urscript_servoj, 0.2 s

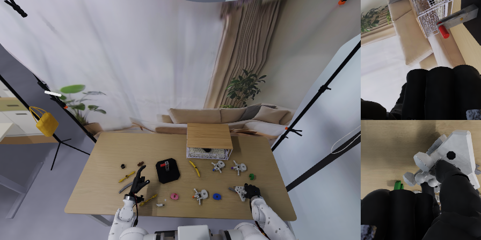R joints -146 -32 107 -112 -30 19 -3, 321 -438 69, 26 37 -89, -82 57 0, 18, tips 4 -131 205, 12 -151 195, -20 -127 106, -7 -125 94, 13 -116 90. L joints 116 -59 -91 -99 -7 -28 2, 408 233 205, 32 -90 28, 94 29 -16, 92, tips -61 96 205, -43 219 206, -19 130 105, -5 128 94, 12 123 87. Camera -52 61 1270, 67 -4 -74, -5 -100 1
servoj([-2.5557, -0.5553, 1.8727, -1.9610, -0.5152, 0.3267, -0.0511]) # right
rq_move(209) # right
set_thumb([0.004, -0.131, 0.205]) # right
set_index([0.012, -0.151, 0.195]) # right
set_middle([-0.020, -0.127, 0.106]) # right
set_ring([-0.007, -0.125, 0.094]) # right
set_little([0.013, -0.116, 0.090]) # right
servoj([2.0265, -1.0252, -1.5826, -1.7233, -0.1265, -0.4816, 0.0424]) # left
rq_move(0) # left
set_thumb([-0.061, 0.096, 0.205]) # left
set_index([-0.043, 0.219, 0.206]) # left
set_middle([-0.019, 0.130, 0.105]) # left
set_ring([-0.005, 0.128, 0.094]) # left
set_little([0.012, 0.123, 0.087]) # left

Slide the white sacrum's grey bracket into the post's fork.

servoj([-2.5433, -0.5495, 1.8589, -1.9640, -0.5170, 0.3322, -0.0485]) # right
rq_move(242) # right
